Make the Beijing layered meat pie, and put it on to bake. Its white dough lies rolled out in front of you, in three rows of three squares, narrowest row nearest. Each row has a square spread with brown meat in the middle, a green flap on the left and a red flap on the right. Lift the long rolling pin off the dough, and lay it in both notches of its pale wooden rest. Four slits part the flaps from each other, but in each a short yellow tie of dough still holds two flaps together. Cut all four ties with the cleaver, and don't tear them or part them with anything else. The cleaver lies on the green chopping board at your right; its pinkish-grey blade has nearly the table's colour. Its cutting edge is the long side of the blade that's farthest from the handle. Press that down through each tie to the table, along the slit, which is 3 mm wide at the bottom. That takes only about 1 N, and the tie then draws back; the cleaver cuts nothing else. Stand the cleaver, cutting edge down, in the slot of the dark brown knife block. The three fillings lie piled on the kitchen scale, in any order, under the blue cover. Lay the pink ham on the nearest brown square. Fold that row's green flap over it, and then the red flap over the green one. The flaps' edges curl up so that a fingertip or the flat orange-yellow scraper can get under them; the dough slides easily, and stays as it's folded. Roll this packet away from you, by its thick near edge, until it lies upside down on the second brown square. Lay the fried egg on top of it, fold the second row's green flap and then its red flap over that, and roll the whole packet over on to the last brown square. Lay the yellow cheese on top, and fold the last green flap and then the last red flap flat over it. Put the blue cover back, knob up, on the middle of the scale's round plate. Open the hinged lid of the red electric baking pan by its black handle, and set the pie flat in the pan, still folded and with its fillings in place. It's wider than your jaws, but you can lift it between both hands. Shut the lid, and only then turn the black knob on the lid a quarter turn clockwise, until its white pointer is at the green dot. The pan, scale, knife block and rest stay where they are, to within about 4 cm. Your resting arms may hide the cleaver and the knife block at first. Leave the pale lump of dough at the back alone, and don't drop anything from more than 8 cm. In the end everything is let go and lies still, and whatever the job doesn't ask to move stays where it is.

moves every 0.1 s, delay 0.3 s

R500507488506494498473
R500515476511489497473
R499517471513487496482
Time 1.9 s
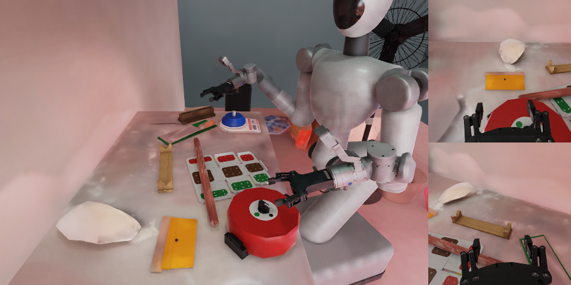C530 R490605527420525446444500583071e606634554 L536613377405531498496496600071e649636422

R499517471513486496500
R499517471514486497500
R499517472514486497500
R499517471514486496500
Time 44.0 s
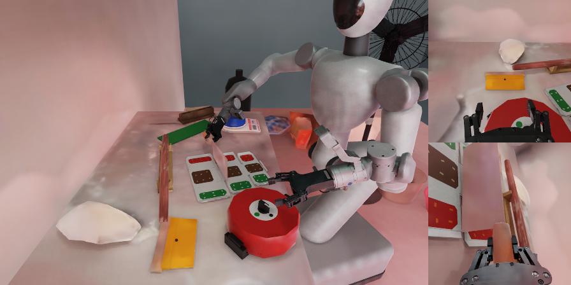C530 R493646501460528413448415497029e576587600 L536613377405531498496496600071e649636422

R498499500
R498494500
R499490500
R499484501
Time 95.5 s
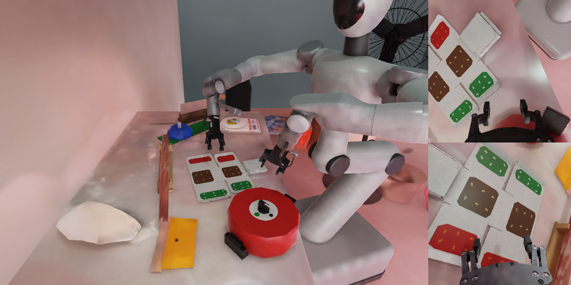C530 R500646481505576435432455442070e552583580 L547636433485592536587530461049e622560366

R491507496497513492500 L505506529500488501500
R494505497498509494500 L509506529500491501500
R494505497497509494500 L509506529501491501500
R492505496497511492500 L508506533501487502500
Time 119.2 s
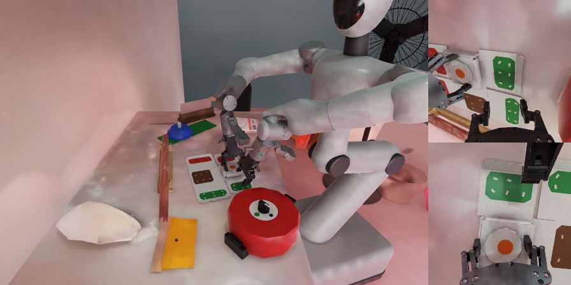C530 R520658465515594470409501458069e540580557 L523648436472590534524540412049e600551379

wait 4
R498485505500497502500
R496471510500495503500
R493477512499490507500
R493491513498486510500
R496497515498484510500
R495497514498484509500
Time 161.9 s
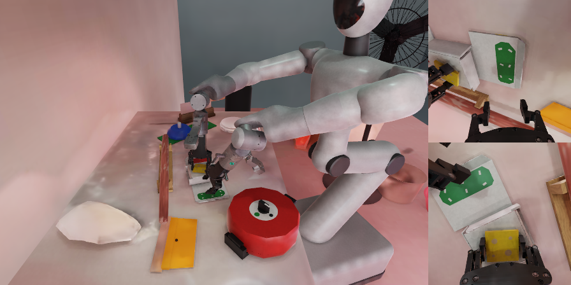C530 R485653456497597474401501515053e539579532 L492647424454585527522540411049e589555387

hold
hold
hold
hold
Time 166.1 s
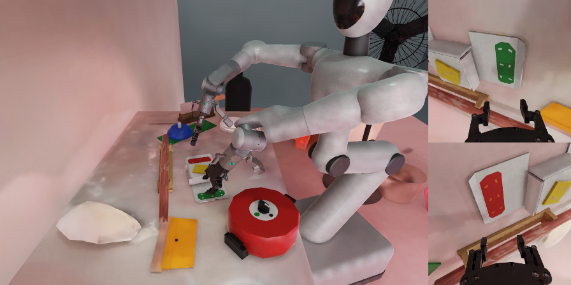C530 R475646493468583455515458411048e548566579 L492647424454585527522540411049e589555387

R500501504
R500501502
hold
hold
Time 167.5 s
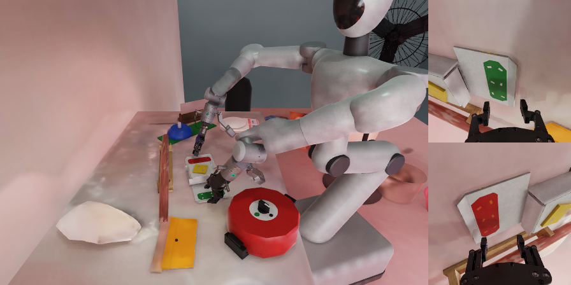C530 R478655485468583453522458412048e546570575 L493659425454585527521540411049e588561388

R501509500 L498504504
R500507500 L497502505
R500506501 L498501506
R501506501 L499500506
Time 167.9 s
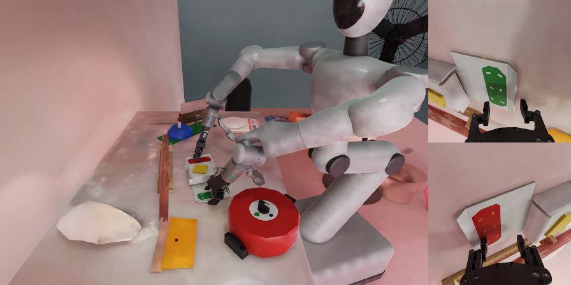C530 R479659484468583454522459412048e545572573 L493661425454585527522540411049e587564388

R502506502 L499500505
R502506502 L499498503
R503506502 L500496503
R503506502 L500492504
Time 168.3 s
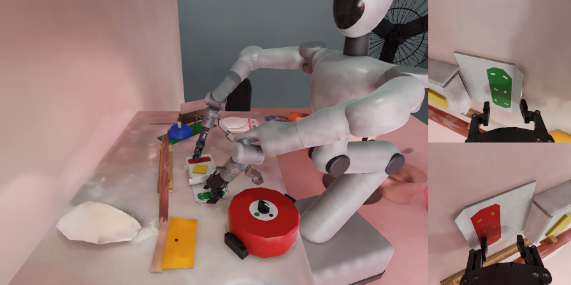C530 R478659484468582453522458412048e545572573 L492661427454585527522540411049e587564389

R503506502 L499489504
R503506502 L498486506
R503506502 L497484508
R503506502 L497484510
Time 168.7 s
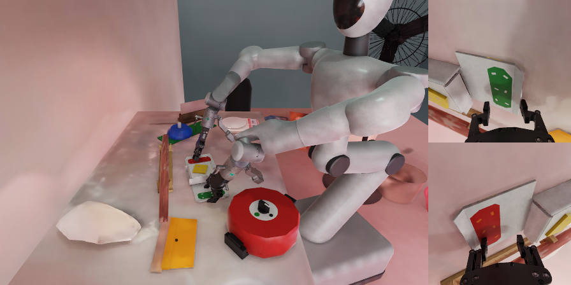C530 R478659484467582453522458412048e545572573 L493660428455585526522539411049e586563389

R504506502 L497485511
R504506502 L500493503
R504506502 L501499494
R504506502 L501508496
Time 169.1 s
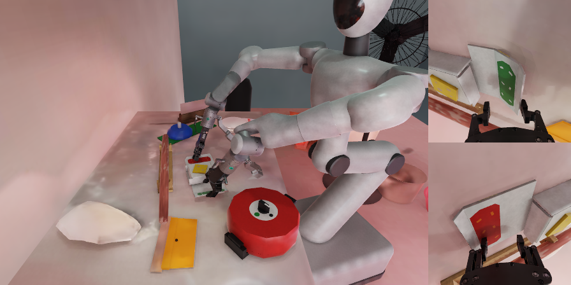C530 R478659484467582453522458412048e545572573 L492655430454585527522540411049e587561389

R504506502 L499515503
R504495502 L498505510
R504484502 L498490511e500501500
R496475512 L496482512e500498500
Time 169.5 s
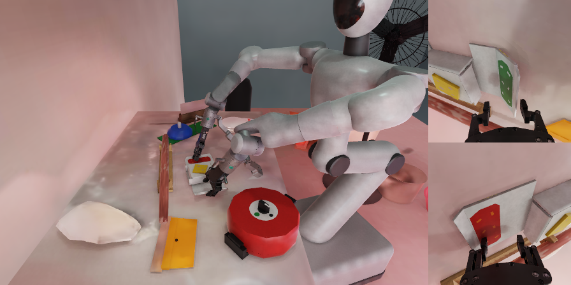C530 R478659484467582453522458412048e545572573 L492656430454585527522540411049e587561389

R489473521e509494516 L496484513
R491484517e507499511 L497491509
R493485516 L496494510
R493481522 L496497512
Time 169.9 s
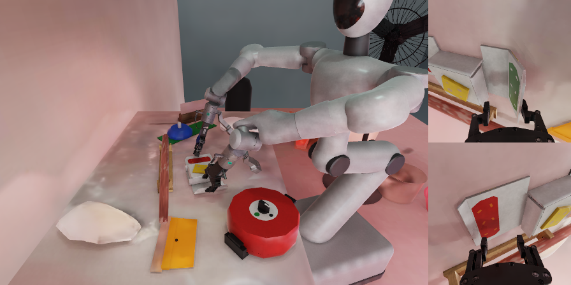C530 R478653487469583454522459411048e546570575 L491653434454585527522540411049e586562390

R491483516 L496497510
R495492506 L497496508
L497495509
L495489516
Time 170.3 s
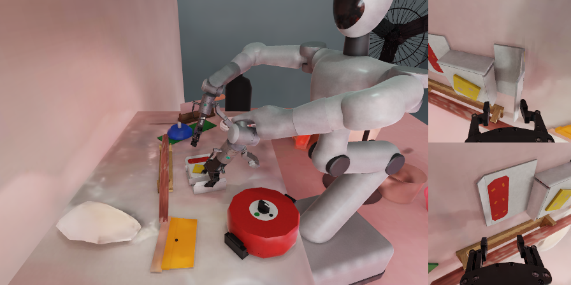C530 R475647495469583454522459411048e549568580 L490651439455585527522540411049e584561392

L494483521
L492484526
L492488527
L493495527
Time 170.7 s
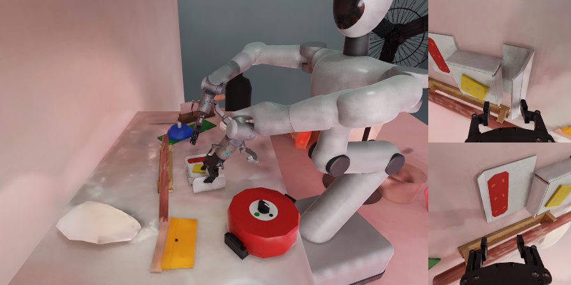C530 R474646495468583454521459411048e549567581 L489649443455585527522540411049e583560394

L494500526
L495505523e492512513
L495507520e493514512
L497505512
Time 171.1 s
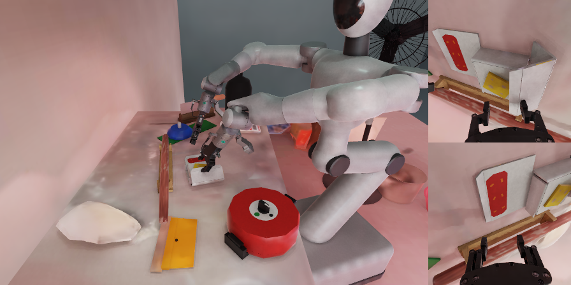C530 R474645496468583454521459411048e549567581 L486646454454585527522540411049e579560400

L499506504
L499507500
L500506500
L501504499
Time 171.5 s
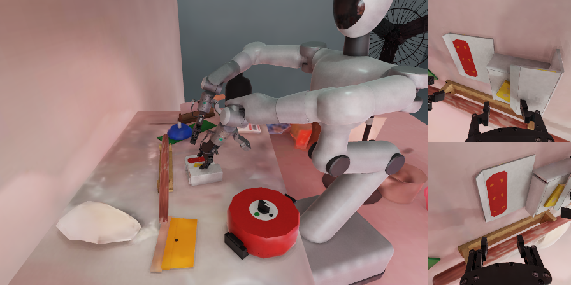C530 R474645495468583454521459411048e549567581 L485648461454585527521540411049e577563404

L502499498
L502495498
L501492498
L499490497
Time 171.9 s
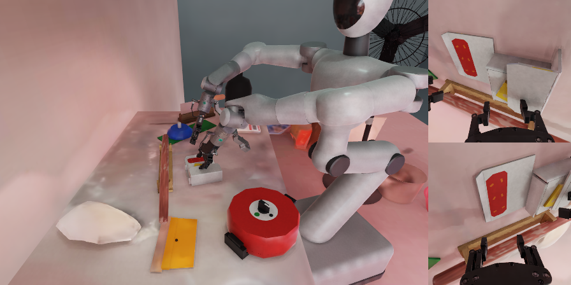C530 R474645495468583454521459411048e549567581 L484648461454584527521540411049e577564404

L499491497
L499492497
L499492498
L499491498
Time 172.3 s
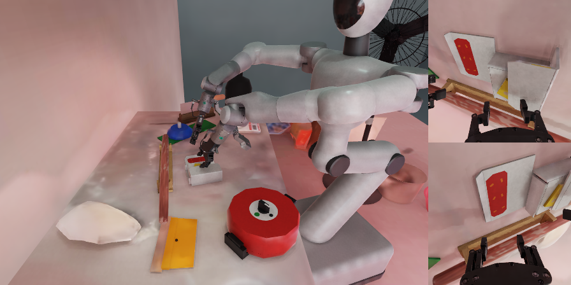C530 R474645495468583454521459411048e549567581 L485646461454585527521540411049e577562403

L500493498e502502496
L499496498e502503496
hold
hold
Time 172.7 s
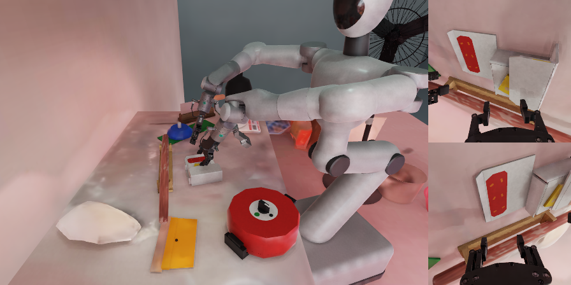C530 R474645495468583454521459411048e549567581 L485643460454585527521540411049e577561403

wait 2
R502515500 L500503498
R504530500500499500500 L500506497
R506534501 L500506497500499500500
R504525499 L500509498
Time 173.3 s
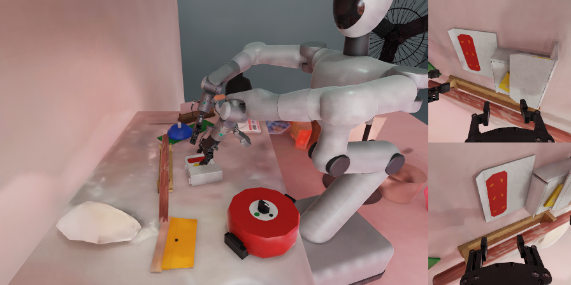C530 R474646495468582453522458412048e549568581 L485643460454585527521540411049e578562402

R502519496 L500512499
R502515496 L500512500
R502512496 L500508501
R502508496 L500504500
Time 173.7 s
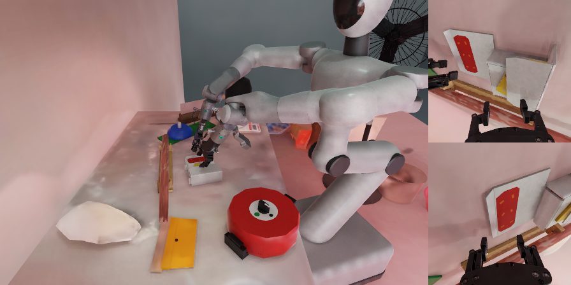C530 R475656495468582453522458412048e548571579 L485646459454585527522540411049e578563402

R502506495 L500503500
R502505495 L500503500
R502504494 L501503500
R502503495 L501503500
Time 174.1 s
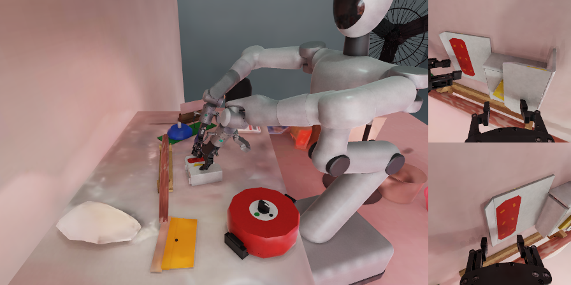C530 R476659493469583453522458412048e547572577 L484648459454585527522540411049e577565403

R502501495 L501503500
R502499495 L501503500
R502497495 L502503500
R502493495 L502503500
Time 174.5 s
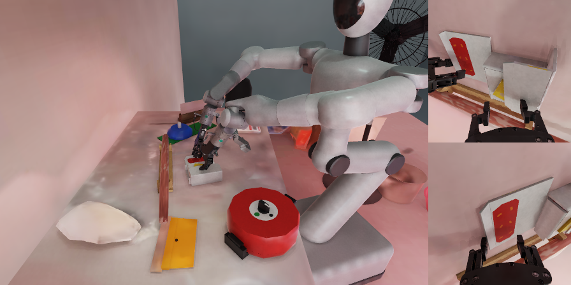C530 R476660492468583454522459411048e547573576 L484648459454584527522540411049e577565403

R502489494 L502503500
R502487492 L502503500
R503486491 L502503500
R504486490 L502503500e501506498
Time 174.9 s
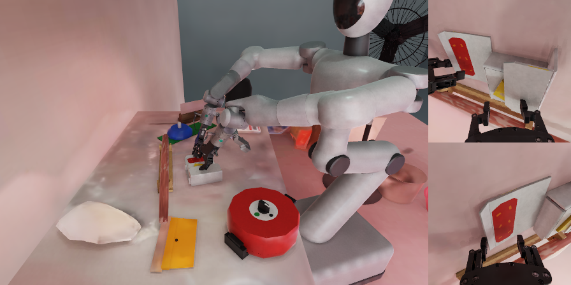C530 R476658491468583454522459411049e547572576 L484648459453584527522540411049e577565403

R504486490e500502500 L502502500e501506498
R500494499e501504501 L502502500
R498502507 L502502500
R499512504 L502492498
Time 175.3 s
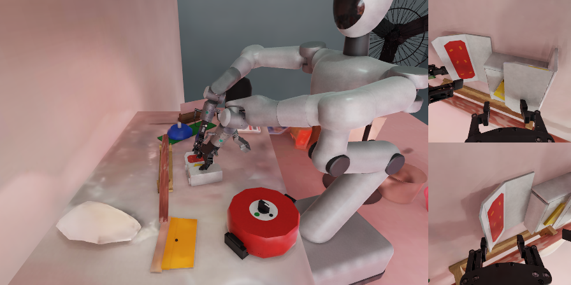C530 R477653488468583454522459412049e547571577 L484648459453584527522540411049e578566402

R502518496 L503482496
R504509491 L504475485500499500460
R504497492 L507474476499498501460
R502489492 L508476472499498501464
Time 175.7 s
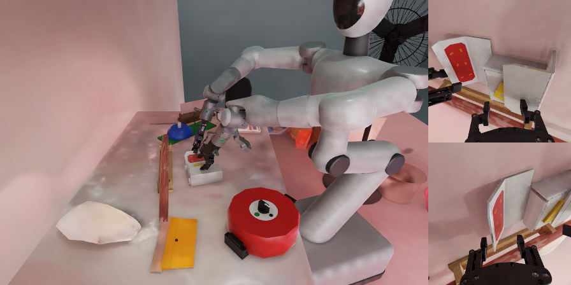C530 R477654488468582453522458412049e547572577 L485647459455585527522540411049e578565401

R501488490 L514481475498496500483
R501490489 L521486474496493500500
R502490488 L524488475495493500500e520495476
R501494492 L514492485497496500500e513500486
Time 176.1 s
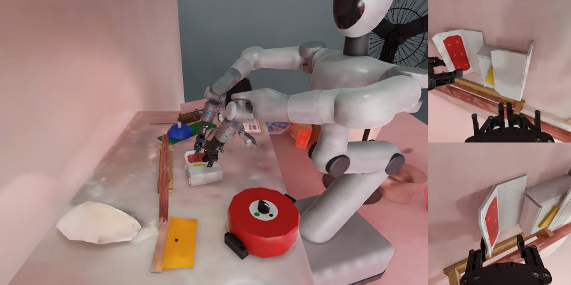C530 R478653486469583454522459412049e546572576 L490639450454586524525538411002e583560394

R501497491 L513492487499496500500
R502499490 L521493480497494499500
R503498488 L524490475496492500500
R504498488 L527494479495492500500
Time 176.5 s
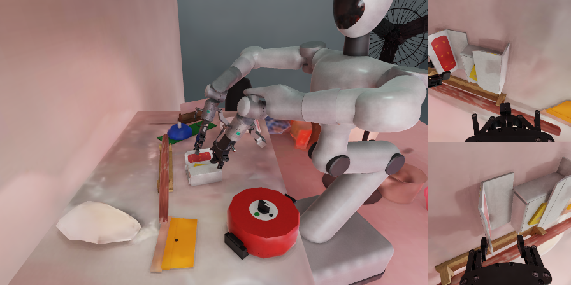C530 R479650482469583454522459412049e546572574 L498636442454587516533533412000e590558386

R504498489 L530498482495492499500
R503498490 L529499486496493499500
R503494488 L529502489496493500500
R504490484 L531505492495493500500e512503491
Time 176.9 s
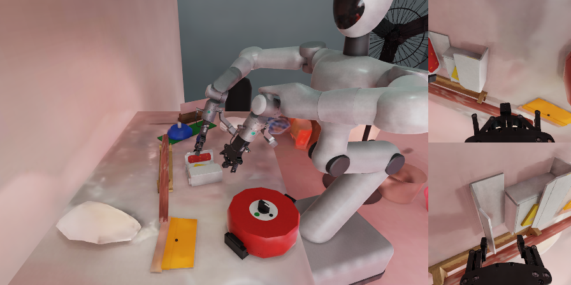C530 R480649478468583454522459412049e545572572 L509635433454589505543527414000e597556380

R505487481 L533507493495493499500
R505490480 L534509495496493499500
R505493480e496506489 L534510494495492499500
R505495480e496507488 L534510494495492498500
